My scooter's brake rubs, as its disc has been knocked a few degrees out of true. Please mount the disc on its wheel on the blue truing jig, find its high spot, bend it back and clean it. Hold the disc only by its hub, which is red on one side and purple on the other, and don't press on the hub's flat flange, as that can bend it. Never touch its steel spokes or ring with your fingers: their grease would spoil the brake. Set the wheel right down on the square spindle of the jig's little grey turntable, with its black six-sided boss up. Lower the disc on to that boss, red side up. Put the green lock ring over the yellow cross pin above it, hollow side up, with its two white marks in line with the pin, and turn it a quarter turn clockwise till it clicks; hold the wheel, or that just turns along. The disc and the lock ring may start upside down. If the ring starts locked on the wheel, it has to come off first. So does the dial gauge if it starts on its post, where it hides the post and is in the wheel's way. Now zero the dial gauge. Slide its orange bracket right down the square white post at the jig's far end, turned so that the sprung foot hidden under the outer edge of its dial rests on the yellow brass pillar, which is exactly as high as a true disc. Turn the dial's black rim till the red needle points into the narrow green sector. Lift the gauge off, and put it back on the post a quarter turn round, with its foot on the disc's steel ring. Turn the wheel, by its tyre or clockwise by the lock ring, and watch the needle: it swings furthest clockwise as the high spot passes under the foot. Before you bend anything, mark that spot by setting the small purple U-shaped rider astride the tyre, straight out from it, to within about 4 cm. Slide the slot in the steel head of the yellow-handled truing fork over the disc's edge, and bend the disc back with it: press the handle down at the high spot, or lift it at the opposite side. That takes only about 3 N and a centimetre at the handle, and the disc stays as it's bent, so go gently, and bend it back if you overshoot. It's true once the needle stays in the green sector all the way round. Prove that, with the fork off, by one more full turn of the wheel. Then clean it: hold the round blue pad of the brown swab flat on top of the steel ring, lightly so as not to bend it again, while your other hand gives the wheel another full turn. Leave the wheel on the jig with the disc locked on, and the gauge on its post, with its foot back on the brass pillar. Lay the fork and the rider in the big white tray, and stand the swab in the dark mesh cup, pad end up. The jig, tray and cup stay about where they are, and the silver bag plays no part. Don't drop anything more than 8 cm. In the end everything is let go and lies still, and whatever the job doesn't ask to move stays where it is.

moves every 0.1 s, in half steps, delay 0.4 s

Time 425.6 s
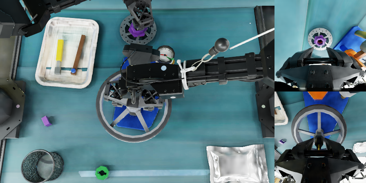C574 R494674290498600499599502483044 L500677361500600499535499406054

R503504497
R503504497
R503504497
R504504498
R504504498
R504504498
R504502498
R504502498
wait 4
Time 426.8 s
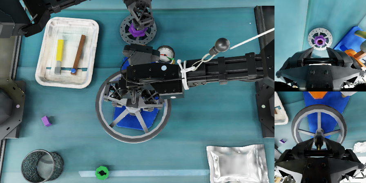C574 R493674289497600498598502483044 L500677361500600499535499406054

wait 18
R499504498
R498508496
R499510498
R499514498
R500518500
R499520503501500497490
R500522500
R500526500
R500526500
R501524502500502494490
